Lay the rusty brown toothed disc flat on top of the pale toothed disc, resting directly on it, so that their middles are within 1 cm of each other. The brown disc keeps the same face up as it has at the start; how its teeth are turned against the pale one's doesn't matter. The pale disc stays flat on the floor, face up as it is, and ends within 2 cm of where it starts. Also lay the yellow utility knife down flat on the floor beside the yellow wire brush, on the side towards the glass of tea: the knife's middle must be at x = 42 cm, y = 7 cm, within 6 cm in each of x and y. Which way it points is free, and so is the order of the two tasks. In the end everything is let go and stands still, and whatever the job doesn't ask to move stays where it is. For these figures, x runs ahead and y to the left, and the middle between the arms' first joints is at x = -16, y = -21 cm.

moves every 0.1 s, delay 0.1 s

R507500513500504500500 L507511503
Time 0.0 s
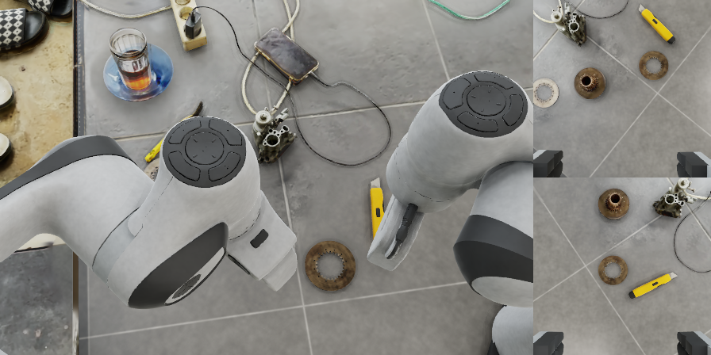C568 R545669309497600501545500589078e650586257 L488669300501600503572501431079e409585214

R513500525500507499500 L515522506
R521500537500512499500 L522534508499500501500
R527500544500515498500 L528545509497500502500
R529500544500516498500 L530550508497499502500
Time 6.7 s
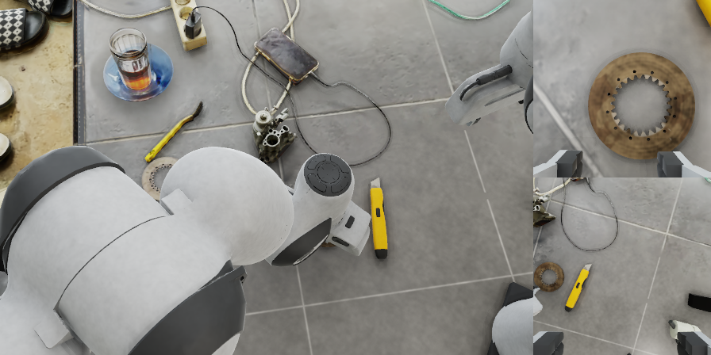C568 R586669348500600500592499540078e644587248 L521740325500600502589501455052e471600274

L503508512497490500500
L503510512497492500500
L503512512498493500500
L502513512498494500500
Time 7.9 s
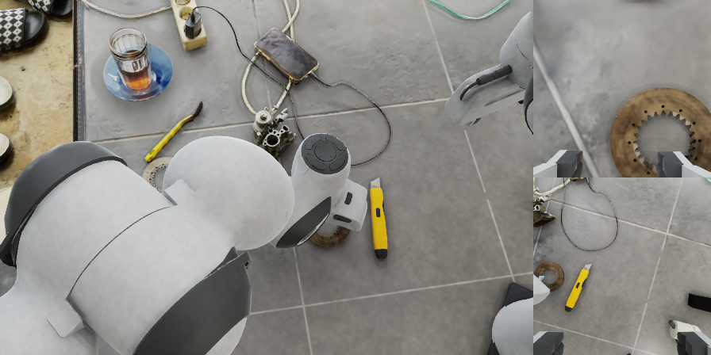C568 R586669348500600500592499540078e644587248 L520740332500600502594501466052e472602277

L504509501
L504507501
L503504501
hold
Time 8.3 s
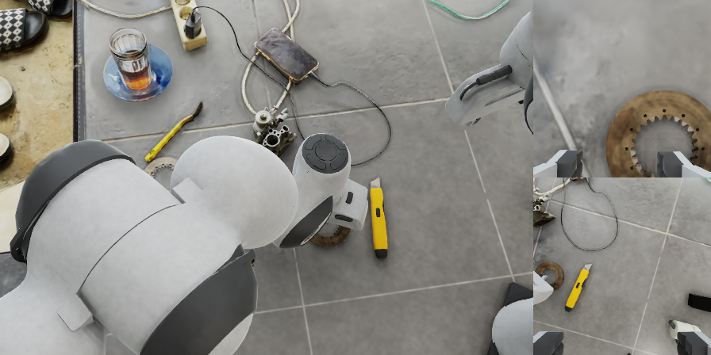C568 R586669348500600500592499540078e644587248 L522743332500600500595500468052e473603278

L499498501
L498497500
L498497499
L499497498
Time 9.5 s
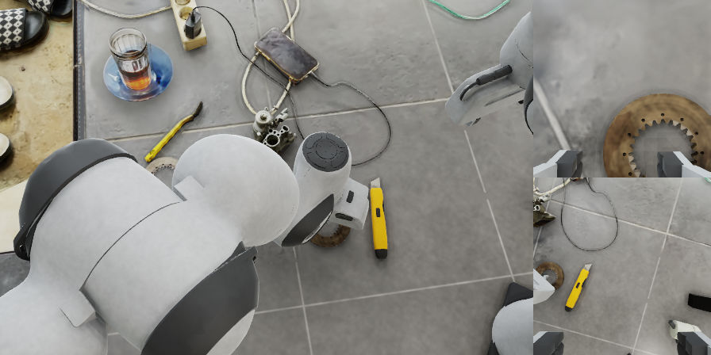C568 R586669348500600500592499540078e644587248 L522743333500600500594500467052e473604278

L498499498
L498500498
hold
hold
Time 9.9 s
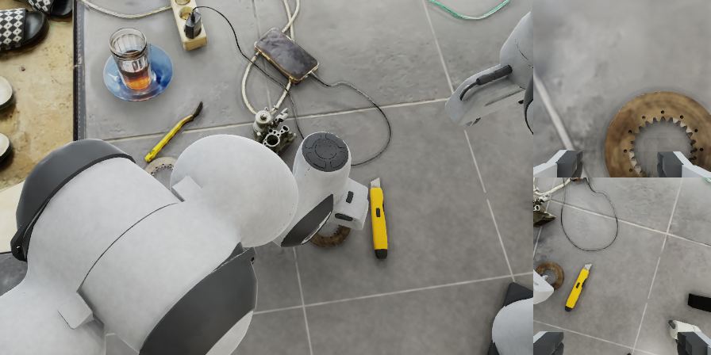C568 R586669348500600500592499540078e644587248 L521743332500600500594500467052e473603278

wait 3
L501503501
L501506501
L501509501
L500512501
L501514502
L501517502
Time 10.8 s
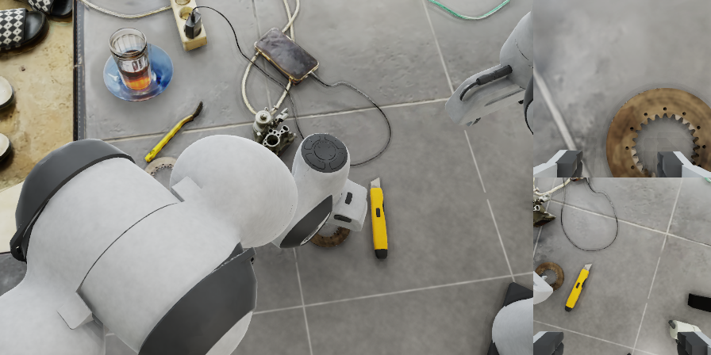C568 R586669348500600500592499540078e644587248 L521743331500600499595500467052e473604278

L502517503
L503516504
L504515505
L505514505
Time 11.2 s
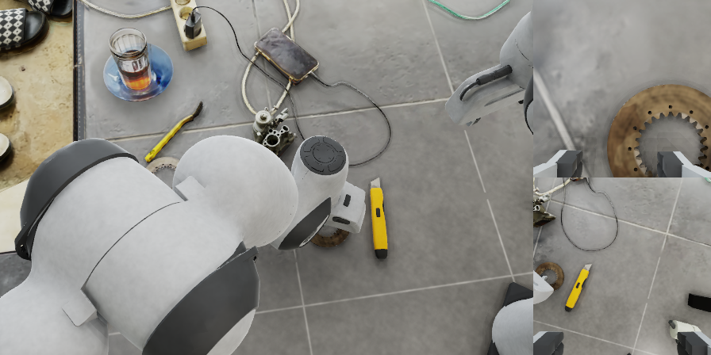C568 R586669348500600500592499540078e644587248 L520745331499600499595500467052e473604279

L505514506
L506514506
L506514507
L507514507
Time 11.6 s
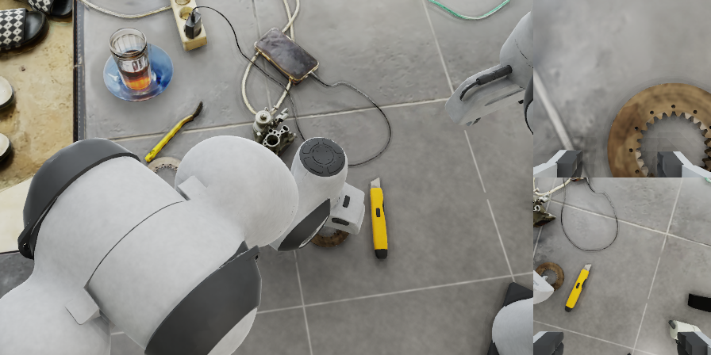C568 R586669349500600500592499540078e644587248 L520746331499600499595500467052e474605279

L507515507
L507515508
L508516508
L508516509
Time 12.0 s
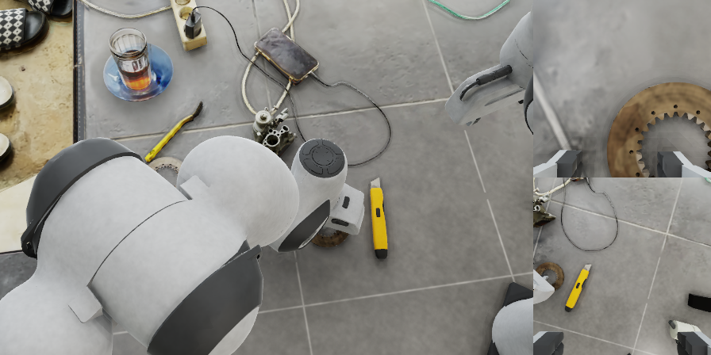C568 R586669349500600500592499540078e644587248 L520746331499600499595500467052e474605279

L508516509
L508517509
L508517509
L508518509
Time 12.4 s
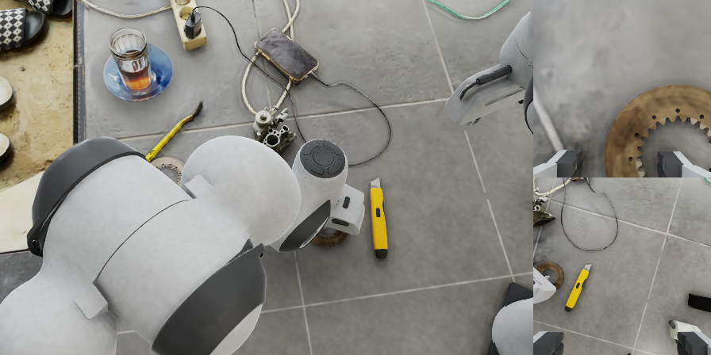C568 R586669349500600500592499540078e644587248 L520747331499600499595500467052e474606280

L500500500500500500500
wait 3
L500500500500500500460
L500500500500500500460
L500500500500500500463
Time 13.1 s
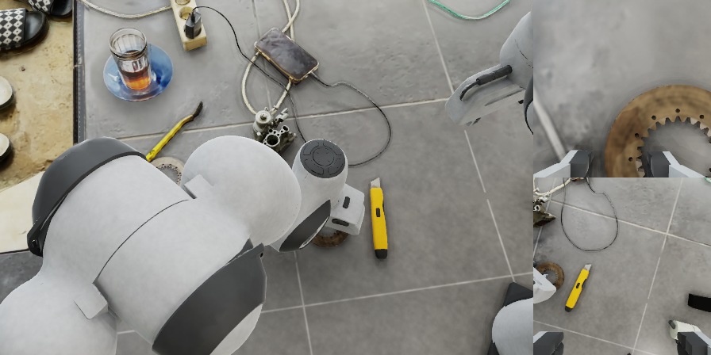C568 R586669349500600500592499540078e644587248 L520747331499600499595500467024e474606280

L500500500500500500476
L500500500500500500476
L500500500500500500476
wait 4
L500495500
L500490500
L495478501
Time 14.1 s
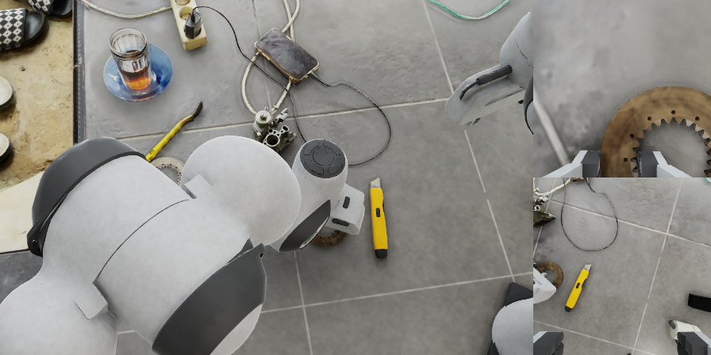C568 R586669349500600500592499540078e644587248 L520747331499600499595500467024e474605279

L490468502
L475457506
L461450509501499500490
L446449512501497500490
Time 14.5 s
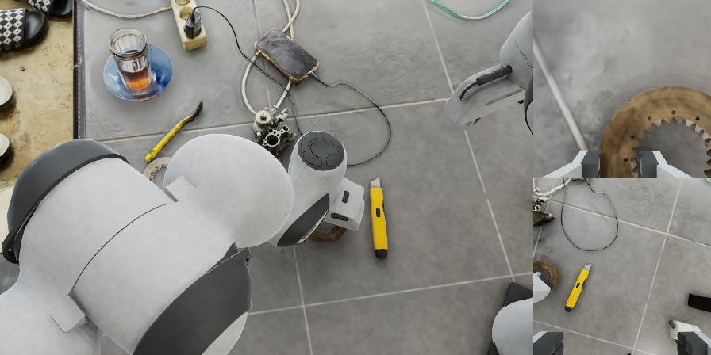C568 R586669349500600500592499540078e644587248 L517738333500600499595500468024e469600276

L438452512501496500490
L439460510500496500490
L445468508500497500490
L452474507500497500490
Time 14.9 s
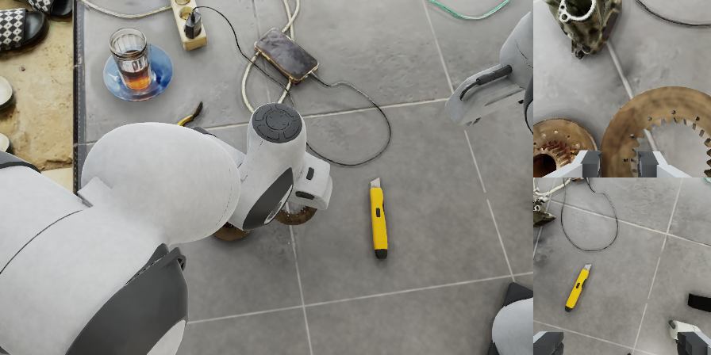C568 R586669349500600500592499540078e644587248 L499726337500600500596500472024e457591271

L456479508500497500490
L457482509500497500490
L456483510501497501490
L454485511501497501490
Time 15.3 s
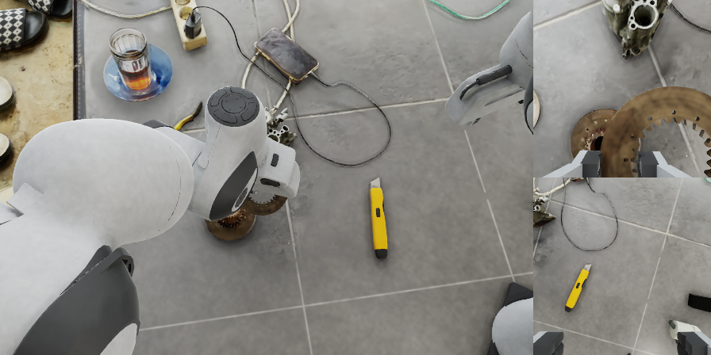C568 R586669349500600500592499540078e644587248 L484720340500600499597500476024e449587267

L453486511501497501490
L453487511500497501490
L452490512
L451493513501498501490
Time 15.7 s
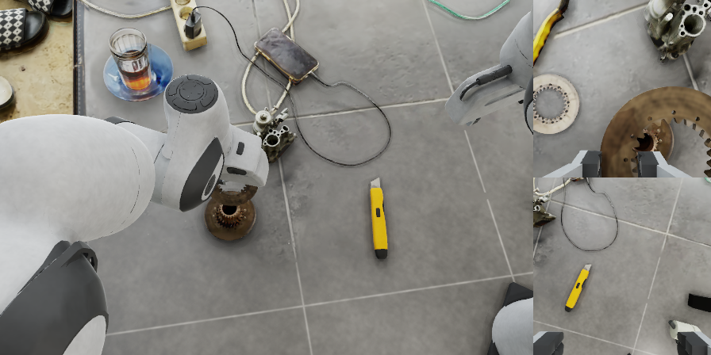C568 R586669349500600500592500540078e644587248 L472718343500600499598499480024e445585266

L452496513501498501490
L453503512501497501490
L454508512
L456512513501498500490
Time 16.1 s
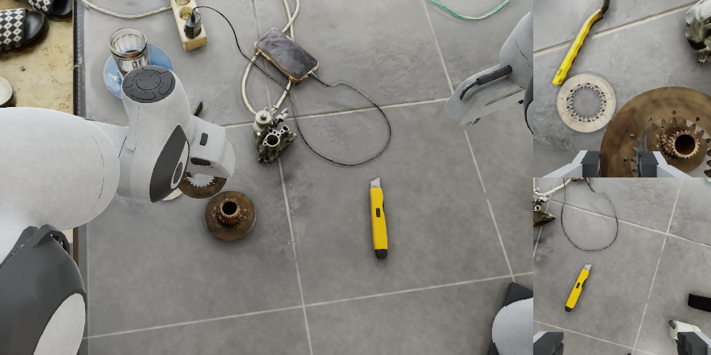C568 R586669348500600500592500540078e644587248 L458718345500600499598500482024e441585267

L462523514
L467532514
L473538514
L481536513501499502490
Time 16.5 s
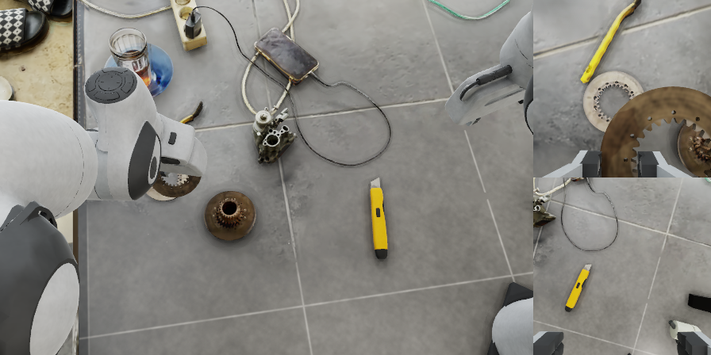C568 R586669348500600500592500540078e644587248 L447723347502600499599498484024e440586270

L489534513
L495529514
L498525515
L498522515
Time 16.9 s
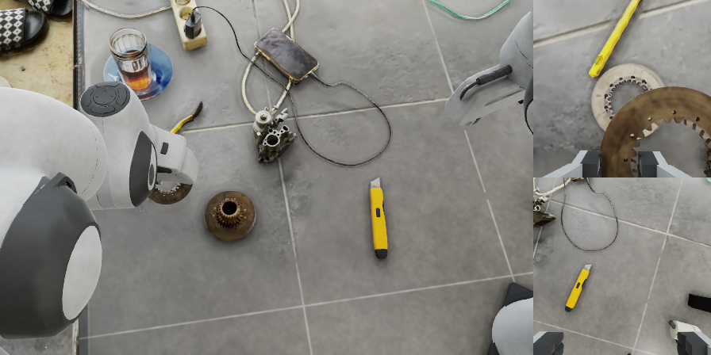C568 R586669348500600500592500540078e644587248 L444731346501600498599499485024e442590277

L497520515
L497518514
L497517514
L498517514
